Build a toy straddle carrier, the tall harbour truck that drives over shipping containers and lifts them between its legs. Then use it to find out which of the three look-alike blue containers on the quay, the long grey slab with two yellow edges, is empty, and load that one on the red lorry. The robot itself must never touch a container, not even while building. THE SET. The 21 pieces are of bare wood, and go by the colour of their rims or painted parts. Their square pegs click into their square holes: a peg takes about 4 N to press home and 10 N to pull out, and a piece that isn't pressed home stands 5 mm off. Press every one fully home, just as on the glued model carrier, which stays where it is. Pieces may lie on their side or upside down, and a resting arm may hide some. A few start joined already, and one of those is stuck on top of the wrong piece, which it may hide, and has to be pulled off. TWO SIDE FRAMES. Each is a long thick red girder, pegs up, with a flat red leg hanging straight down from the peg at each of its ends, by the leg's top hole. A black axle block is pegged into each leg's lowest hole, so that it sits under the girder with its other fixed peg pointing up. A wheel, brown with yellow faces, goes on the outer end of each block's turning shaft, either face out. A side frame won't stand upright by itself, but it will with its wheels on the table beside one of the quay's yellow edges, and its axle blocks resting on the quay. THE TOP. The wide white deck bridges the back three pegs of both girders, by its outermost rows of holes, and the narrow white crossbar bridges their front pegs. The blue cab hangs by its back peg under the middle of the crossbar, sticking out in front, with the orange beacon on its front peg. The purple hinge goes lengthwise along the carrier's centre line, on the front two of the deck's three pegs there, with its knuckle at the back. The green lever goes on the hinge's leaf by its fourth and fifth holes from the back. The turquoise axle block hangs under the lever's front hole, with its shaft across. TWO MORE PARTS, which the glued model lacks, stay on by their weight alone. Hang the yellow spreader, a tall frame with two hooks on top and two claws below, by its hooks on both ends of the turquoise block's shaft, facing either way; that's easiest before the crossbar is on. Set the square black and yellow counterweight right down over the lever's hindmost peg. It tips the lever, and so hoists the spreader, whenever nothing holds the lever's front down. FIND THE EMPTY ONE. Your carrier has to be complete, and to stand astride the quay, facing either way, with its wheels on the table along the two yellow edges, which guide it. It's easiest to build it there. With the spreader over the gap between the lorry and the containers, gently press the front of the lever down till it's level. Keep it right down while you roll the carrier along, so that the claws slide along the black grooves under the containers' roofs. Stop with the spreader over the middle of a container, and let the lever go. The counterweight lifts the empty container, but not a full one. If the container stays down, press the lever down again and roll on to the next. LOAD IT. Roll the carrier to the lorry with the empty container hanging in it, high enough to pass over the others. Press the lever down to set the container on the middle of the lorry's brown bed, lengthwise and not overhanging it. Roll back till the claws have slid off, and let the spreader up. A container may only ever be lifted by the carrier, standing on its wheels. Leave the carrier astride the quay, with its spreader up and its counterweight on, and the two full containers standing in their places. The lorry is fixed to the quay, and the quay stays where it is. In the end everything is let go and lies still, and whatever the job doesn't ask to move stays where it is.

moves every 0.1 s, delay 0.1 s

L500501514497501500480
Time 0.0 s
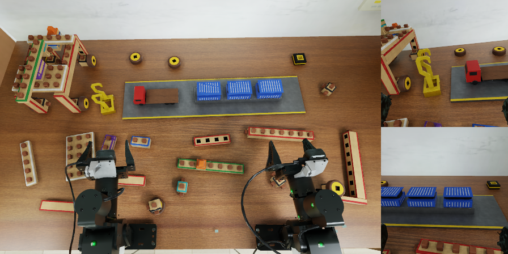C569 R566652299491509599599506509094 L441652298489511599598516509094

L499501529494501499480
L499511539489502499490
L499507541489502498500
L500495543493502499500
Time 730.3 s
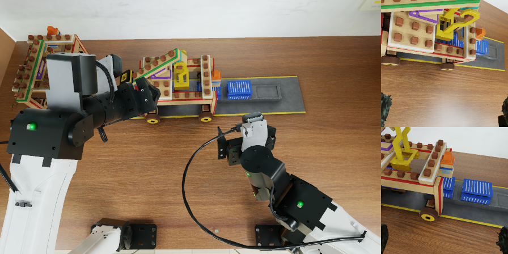C569 R528639306481542589598500521093 L471618314539572557587450504093

hold
hold
hold
hold
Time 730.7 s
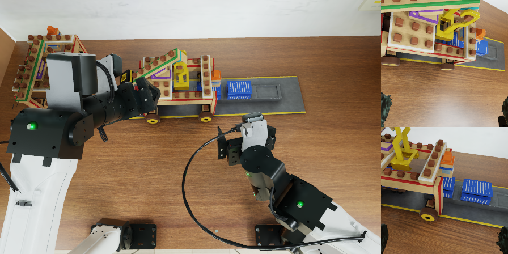C569 R528639306481542589598500521093 L471618315539572557587450504093

hold
hold
hold
hold
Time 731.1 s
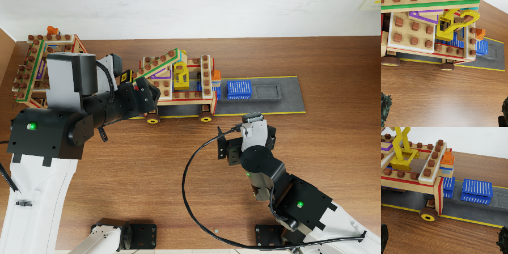C569 R528639306481542589598500521093 L471618315539572557587450504093

hold
hold
hold
hold
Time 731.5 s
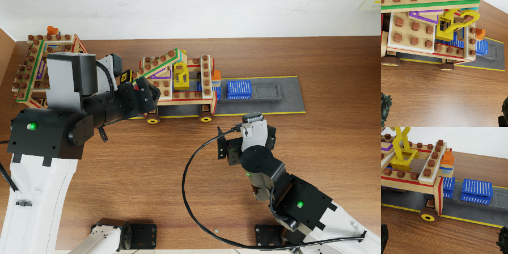C569 R528639306481542589598500521093 L471618315539572557587450504093

done
